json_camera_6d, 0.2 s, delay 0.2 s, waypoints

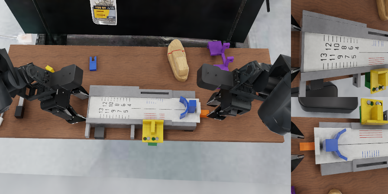R 183 33 855, -36 37 86, 8 -90 42, 28. L -174 30 886, 57 36 74, -1 90 -43, 62. Camera 936, 0 -42 -91
{"right": {"position": [0.183, 0.033, 0.855], "rotation": [-0.929, -0.217, -0.298, 0.077, -0.904, 0.420], "gripper": 0.028}, "left": {"position": [-0.174, 0.030, 0.886], "rotation": [0.824, -0.231, -0.517, -0.014, 0.904, -0.427], "gripper": 0.062}}

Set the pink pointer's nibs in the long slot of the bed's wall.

{"right": {"position": [0.199, 0.025, 0.848], "rotation": [-0.873, -0.457, -0.173, 0.354, -0.835, 0.420], "gripper": 0.028}, "left": {"position": [-0.174, 0.031, 0.886], "rotation": [0.832, -0.221, -0.509, -0.020, 0.905, -0.425], "gripper": 0.062}}
